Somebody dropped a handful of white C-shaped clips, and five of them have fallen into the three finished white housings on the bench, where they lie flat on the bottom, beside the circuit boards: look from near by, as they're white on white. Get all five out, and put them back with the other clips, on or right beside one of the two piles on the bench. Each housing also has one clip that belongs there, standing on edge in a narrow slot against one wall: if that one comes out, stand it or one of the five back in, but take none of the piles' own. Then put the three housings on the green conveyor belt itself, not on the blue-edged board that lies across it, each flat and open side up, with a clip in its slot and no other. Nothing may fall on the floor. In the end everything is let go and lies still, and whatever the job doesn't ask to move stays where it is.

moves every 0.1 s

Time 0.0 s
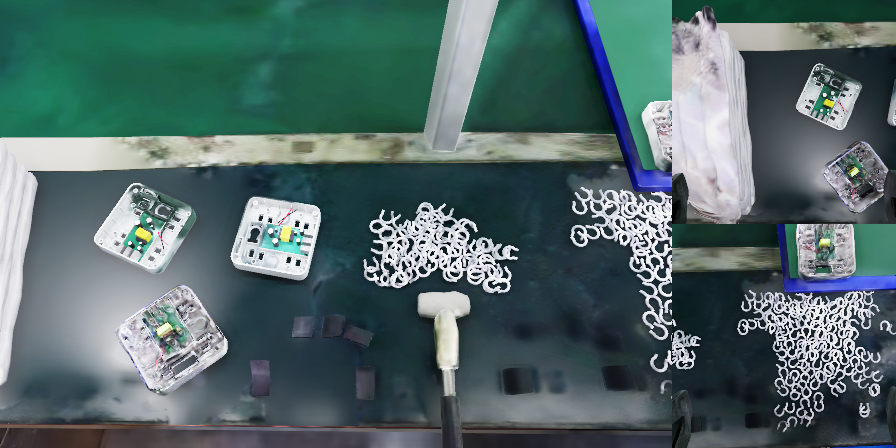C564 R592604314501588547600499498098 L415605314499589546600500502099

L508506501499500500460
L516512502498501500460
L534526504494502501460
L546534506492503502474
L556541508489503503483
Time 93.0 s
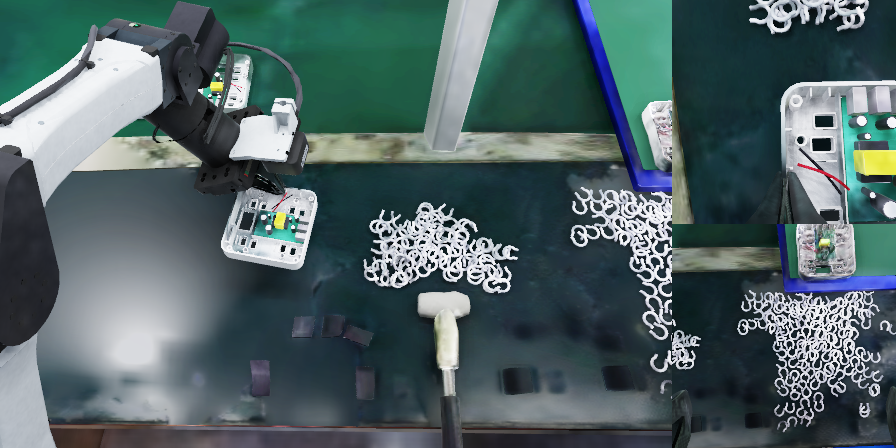C564 R592604314501588547600499498098 L479663338556582488480499402002

L500503501
L500503501
L500503500
L500503500
L500503500
L500503500
L500502500
L500502500
L500502500
L500502500
L500502500
L500502500
L500502500
L500502500
L500501509499495503499
L499499519498489505499
L498499535497476509499
L496501545495465512499
L495503548495456513499
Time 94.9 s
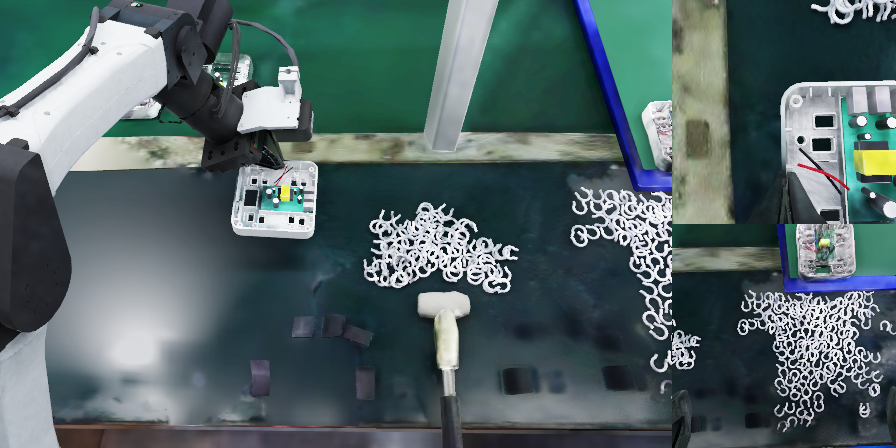C564 R592604314501588547600499498098 L479661348550587499502497400002

L494505550496451513499
L494506548498447510499
L496504548500446508499
L497503549504445504499
L497501553507445502499
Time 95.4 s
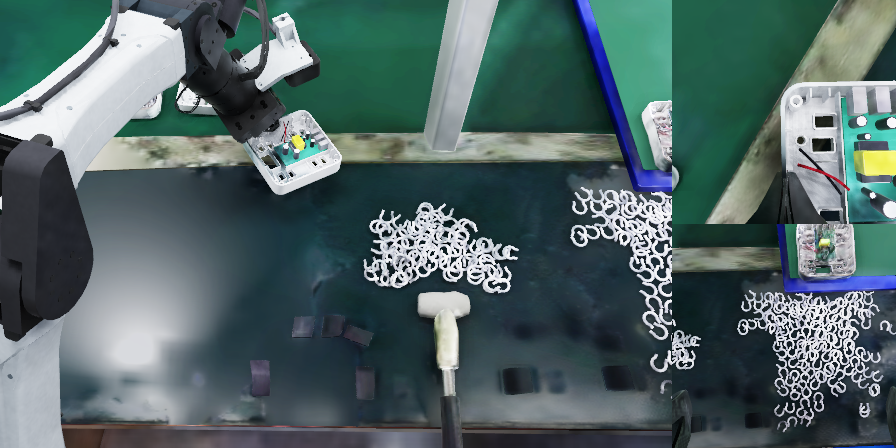C564 R592604314501588547600499498098 L476664363532592521559498419002

L497499557510444498499
L496498561513444496499
L496499563515448493499
L496501564516451492499
L497512553514463493499
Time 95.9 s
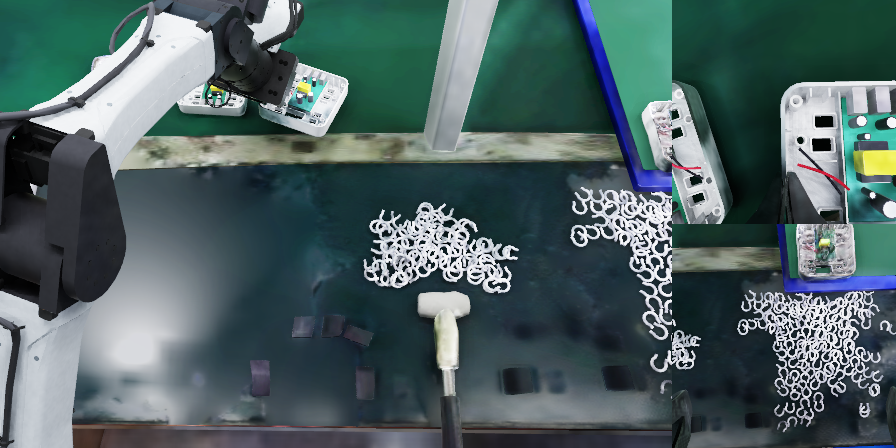C564 R592604314501588547600499498098 L475667382514588545594502467002

L498523541512474494499
L500525525509485496499
L501522518508491498499
L501513513507494499499
L502505511506496500499
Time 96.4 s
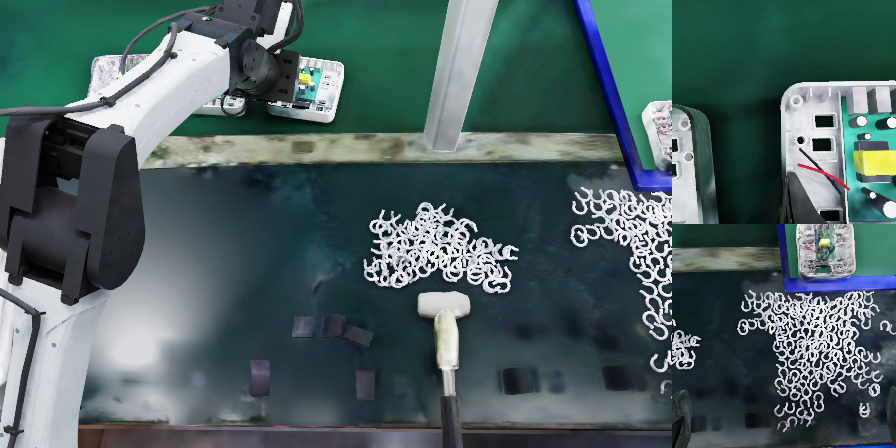C564 R592604314501588547600499498098 L475675389510585551598499482002

L501504508505497500499
L501504507504497500499
L501504506504498501499
L501503506504498501499
L501503504503498501499
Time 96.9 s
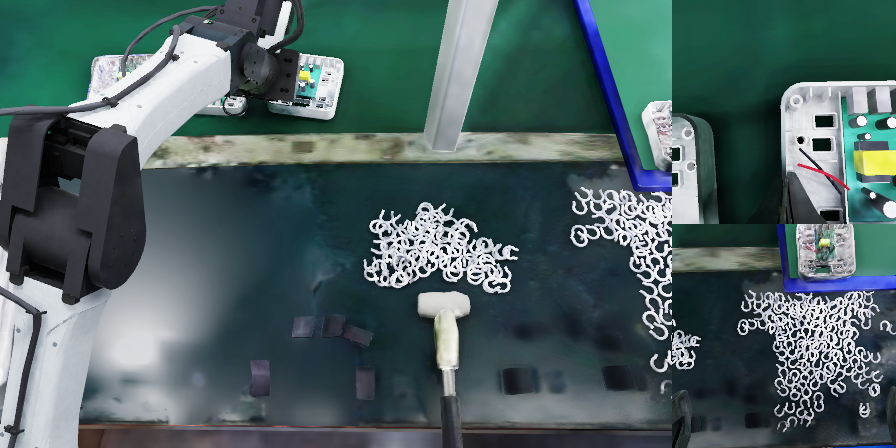C564 R592604314501588547600499498098 L474675390509584554599500484002

L501503503
L501503501
L500502499
L499502498
L499502498
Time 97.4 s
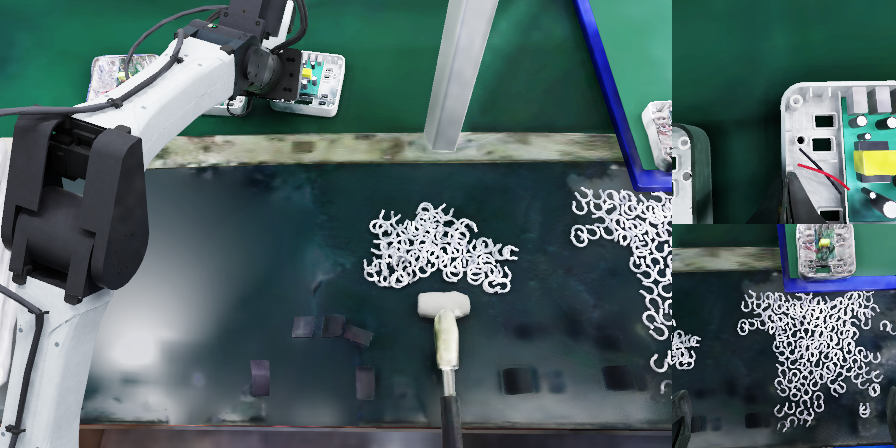C564 R592604314501588547600499498098 L475675391509583556599500485002

L499502498
L499502498
L499502498
L499502498
L499502498
L499502498
L499502498
L499502498
L499502498
L499502498
L499501498
L499501498
L499501498
L499501498499500500517
L499501498499500500517
L500500499500500500513
L502497503
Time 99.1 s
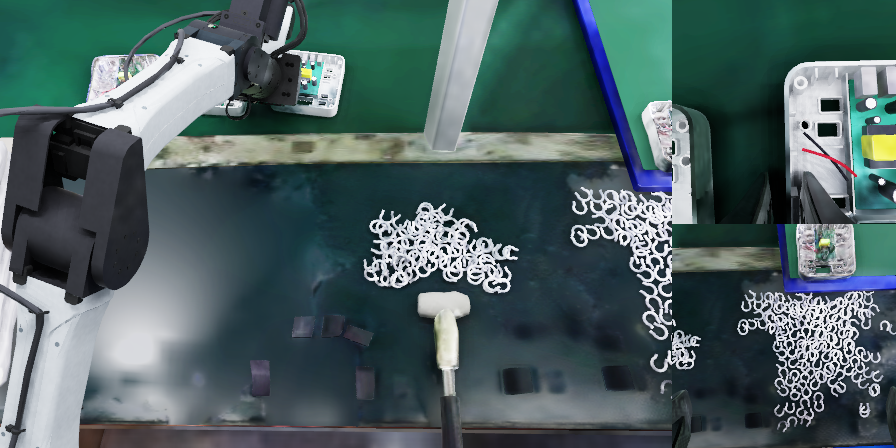C564 R592604314501588547600499498098 L474677389507585553599501485018

L502496505503501499500
L502496505503501499500
L503487505503501499500
L502479505503500499500
L500463503
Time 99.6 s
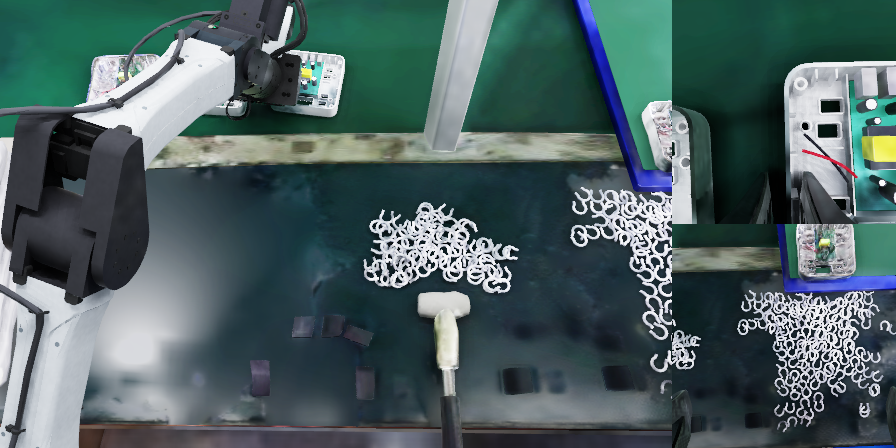C564 R592604314501588547600499498098 L474677389507585553599501485018

L499446501502499499500
L492435495503497499540
L484429488504495498540
L472426475504491498524
L465425468504489498500
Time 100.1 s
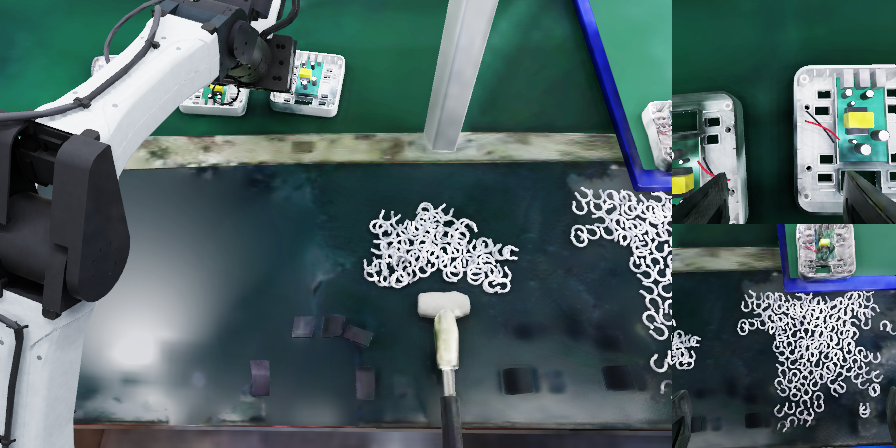C564 R592604314501588547600499498098 L472665386506585552599502486058

L462432469504488498500
L462440474504489498500
L469455480503491499500
L476466483501493499500
L485476489501495499500
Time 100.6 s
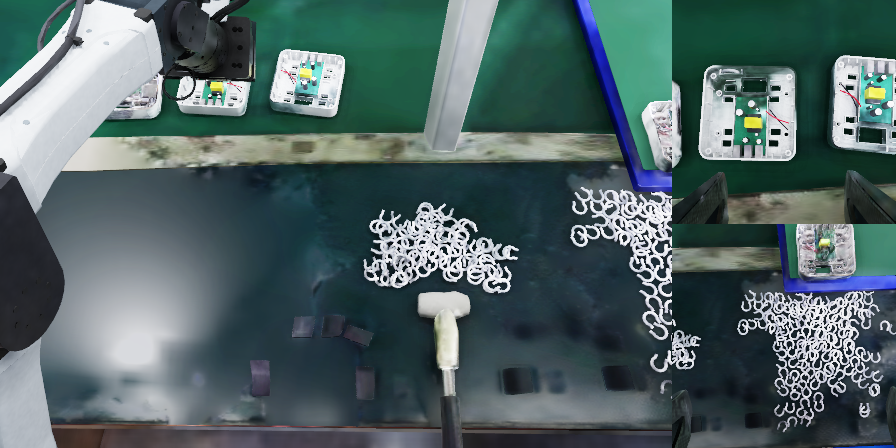C564 R592604314501588547600499498098 L462647376501584555600501496059

L489481492501496499500
L491482495502497499500
L492480496503497499500
L492478498503497498500
L492478498504497498500
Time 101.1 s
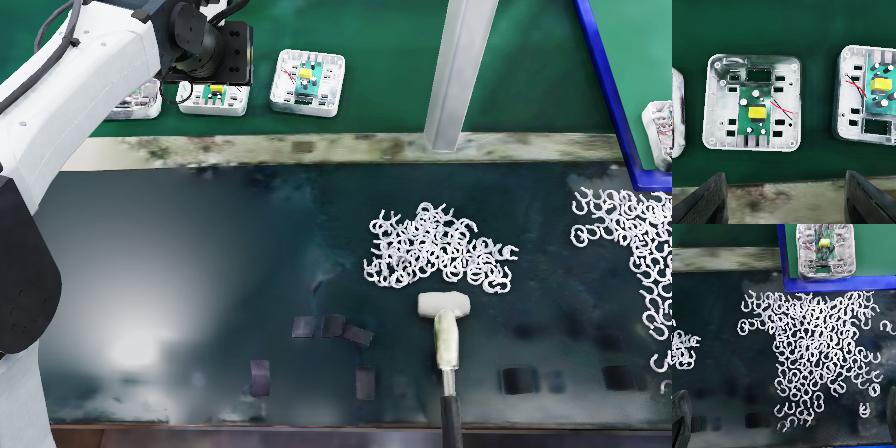C564 R592604314501588547600499498098 L461647375500585553600502498059

L494479499504498498500
L496484500503499499500
L499494500
L500503500
L501505501
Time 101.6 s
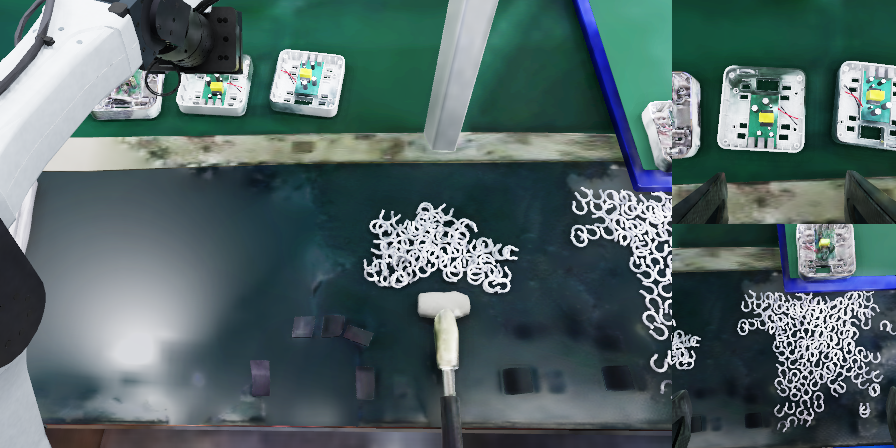C564 R592604314501588547600499498098 L459641374500583556600500499059

L501504501
L501504501
L501504502
L501503502
L501503502
L501503502
L501503502
L501503501
L501502500
L500501500
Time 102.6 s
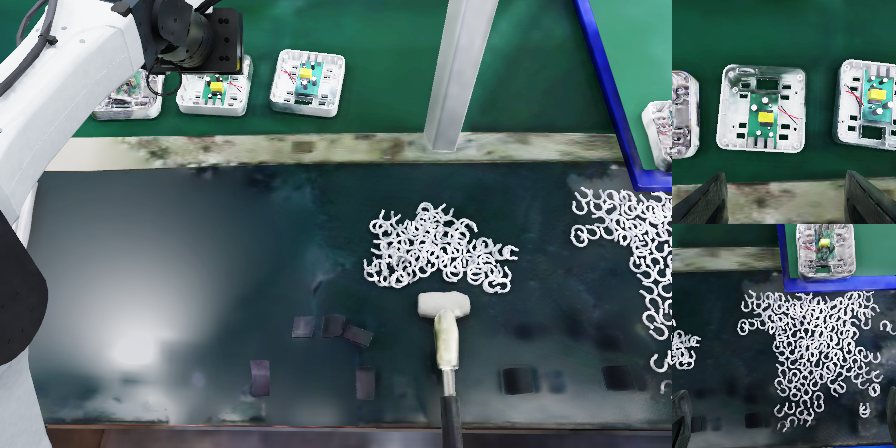C564 R592604314501588547600499498098 L459642374500583556600501499059

hold
hold
hold
hold
hold
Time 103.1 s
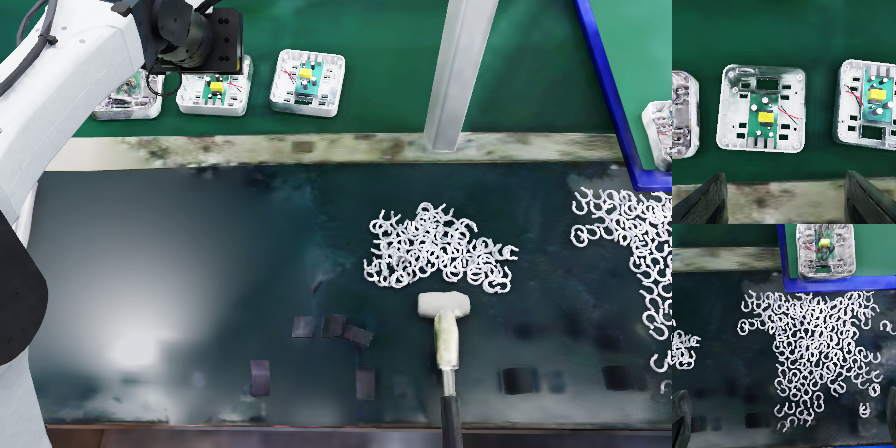C564 R592604314501588547600499498098 L459642374500583556600501499059

hold
hold
hold
hold
hold
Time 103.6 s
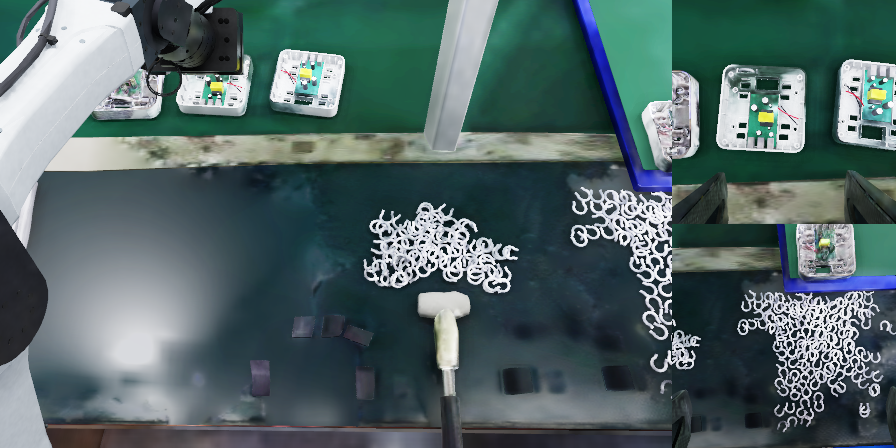C564 R592604314501588547600499498098 L459642374500583556600501499059

done
